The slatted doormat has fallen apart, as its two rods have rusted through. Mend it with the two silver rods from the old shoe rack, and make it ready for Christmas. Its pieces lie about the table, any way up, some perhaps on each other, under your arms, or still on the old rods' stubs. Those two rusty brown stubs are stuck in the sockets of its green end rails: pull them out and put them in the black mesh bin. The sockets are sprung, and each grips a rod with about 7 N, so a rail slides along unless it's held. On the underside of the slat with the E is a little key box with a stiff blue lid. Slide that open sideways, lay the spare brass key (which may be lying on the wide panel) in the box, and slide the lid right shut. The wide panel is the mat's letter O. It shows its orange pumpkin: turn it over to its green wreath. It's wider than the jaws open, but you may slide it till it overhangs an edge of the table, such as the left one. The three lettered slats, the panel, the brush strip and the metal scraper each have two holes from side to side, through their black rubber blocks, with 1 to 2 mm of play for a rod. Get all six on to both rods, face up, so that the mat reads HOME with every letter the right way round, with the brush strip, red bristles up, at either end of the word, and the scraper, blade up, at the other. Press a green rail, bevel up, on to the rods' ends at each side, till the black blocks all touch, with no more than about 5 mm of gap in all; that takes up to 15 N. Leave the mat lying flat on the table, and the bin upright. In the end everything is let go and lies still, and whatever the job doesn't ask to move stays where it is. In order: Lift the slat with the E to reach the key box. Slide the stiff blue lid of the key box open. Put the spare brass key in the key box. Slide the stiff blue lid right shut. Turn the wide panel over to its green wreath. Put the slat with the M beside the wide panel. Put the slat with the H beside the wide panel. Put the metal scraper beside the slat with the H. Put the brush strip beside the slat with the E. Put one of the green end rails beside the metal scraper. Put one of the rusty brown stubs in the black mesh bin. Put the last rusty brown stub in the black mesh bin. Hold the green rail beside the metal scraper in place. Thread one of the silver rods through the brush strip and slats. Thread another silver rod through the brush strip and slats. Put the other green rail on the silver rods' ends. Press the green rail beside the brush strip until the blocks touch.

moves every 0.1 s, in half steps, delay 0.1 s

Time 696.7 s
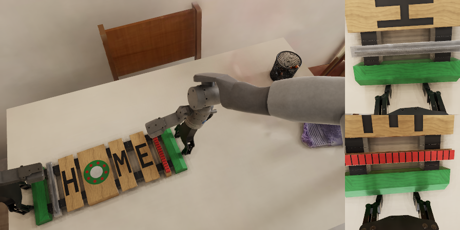C558 R506700344478597495466497594057e580595312 L394700301519597511538503408059e392594225

R467490482497496508500 L529496507501506494500
R469490482497496508500 L529496507501504494500
R469490482497496508500 L529496507501504494500
R476490486497496508500 L521494506501506494500
R486488489497496508500 L514494502501506494500
R493488493497496506500 L506494499501504494500
R500488498 L498494498
